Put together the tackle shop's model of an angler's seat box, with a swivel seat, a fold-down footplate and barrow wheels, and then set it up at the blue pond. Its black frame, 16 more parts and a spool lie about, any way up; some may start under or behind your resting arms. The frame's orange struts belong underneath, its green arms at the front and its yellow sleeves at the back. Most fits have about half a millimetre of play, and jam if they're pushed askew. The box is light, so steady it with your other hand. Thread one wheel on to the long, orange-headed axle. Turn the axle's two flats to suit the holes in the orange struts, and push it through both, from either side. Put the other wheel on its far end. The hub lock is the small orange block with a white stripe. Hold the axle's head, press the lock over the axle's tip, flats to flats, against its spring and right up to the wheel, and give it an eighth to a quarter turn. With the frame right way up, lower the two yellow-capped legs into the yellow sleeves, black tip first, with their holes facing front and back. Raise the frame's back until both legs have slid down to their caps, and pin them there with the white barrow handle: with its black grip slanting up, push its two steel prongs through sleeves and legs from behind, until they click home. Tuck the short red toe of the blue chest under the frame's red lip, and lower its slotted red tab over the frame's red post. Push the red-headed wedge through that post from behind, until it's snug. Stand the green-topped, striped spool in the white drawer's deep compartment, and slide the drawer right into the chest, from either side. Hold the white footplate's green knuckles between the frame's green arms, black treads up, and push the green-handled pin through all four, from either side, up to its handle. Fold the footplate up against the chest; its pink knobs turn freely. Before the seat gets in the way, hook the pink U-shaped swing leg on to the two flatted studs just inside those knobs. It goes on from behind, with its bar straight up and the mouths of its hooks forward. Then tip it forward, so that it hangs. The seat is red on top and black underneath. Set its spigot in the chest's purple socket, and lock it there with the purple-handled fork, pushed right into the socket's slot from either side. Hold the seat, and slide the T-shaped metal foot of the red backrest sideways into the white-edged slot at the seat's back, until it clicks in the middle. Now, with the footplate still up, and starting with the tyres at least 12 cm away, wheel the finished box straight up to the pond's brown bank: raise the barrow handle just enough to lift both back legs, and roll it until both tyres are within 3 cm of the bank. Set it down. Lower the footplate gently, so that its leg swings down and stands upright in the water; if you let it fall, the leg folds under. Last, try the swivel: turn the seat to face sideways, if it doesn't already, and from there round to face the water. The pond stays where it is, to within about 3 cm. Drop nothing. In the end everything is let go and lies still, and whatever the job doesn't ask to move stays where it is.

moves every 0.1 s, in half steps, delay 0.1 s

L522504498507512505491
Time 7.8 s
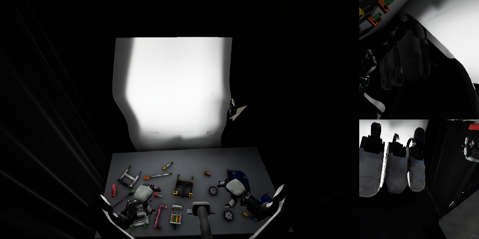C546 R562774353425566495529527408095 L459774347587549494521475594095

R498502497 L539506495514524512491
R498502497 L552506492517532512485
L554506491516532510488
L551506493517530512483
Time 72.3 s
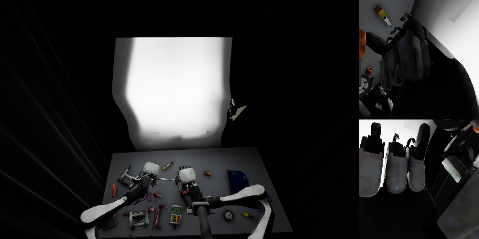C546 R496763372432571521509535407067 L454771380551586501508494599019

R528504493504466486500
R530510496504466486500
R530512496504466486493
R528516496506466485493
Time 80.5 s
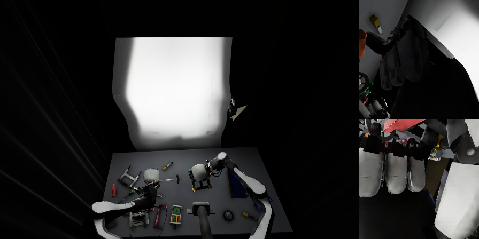C546 R530776379506597476598499519015 L456778377551581529484476596019

R497496500 L526512495504496499490
L527508499
L520502502
L520502502
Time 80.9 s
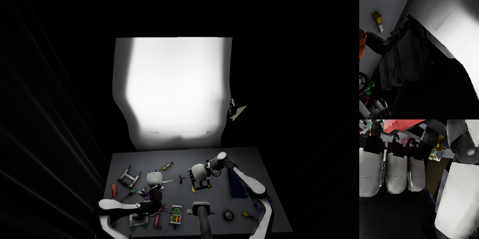C546 R530776379506597476598499519015 L460780376551580533480473594019

L518502504
L518502504502498499490
L517504502
L511502501
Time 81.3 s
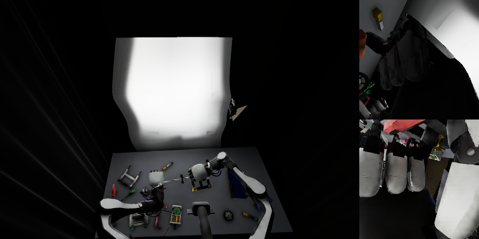C546 R530776379505597476598499519015 L463780377550579534479473594019

L506502501
hold
hold
hold
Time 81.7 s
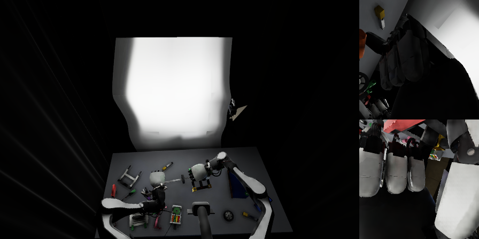C546 R530776379505597476598499519015 L464781377551579534479473594019

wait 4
L506500501
L511502501502500499490
L515502503
L517502502
L515500503
L515500503
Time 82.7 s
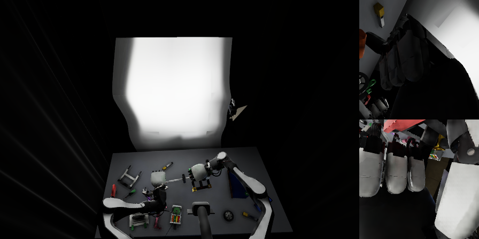C546 R530776379505597476598499519015 L466781377551579535479472594019

L515500503
L515500503
L511500501
L504500499
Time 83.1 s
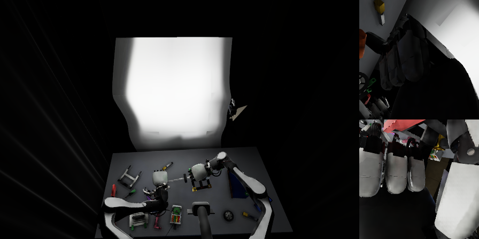C546 R530776379505597476598499519015 L469781378551579535479472594019

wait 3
L504500499
L506500501500500497490
L506500501
L506500501501498502490
L506500501
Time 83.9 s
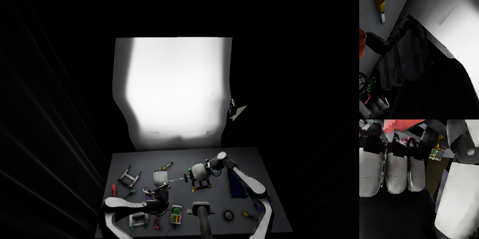C546 R529776379505597476598499519015 L470781378551578535478472593019

L507500502500502503490
hold
L500500503500502500490
L503502500
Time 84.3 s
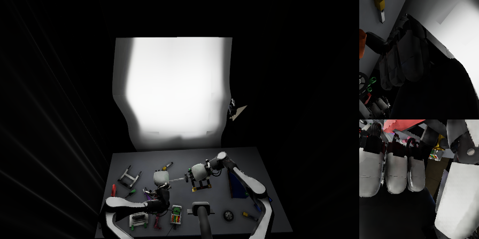C546 R530776379505597476598499519015 L471781378550579536479471593019

L507502499500500497490
L508502501
L507500502500498500490
L506500501498500501490
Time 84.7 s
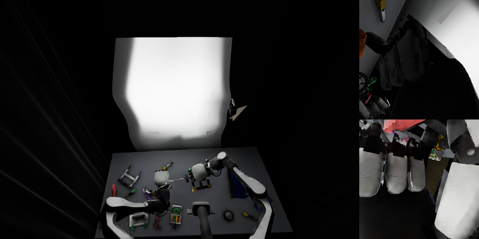C546 R530776379505597476598499519015 L471781378551578536479471593019

L507500502
L506500501
L506500501
L506500501
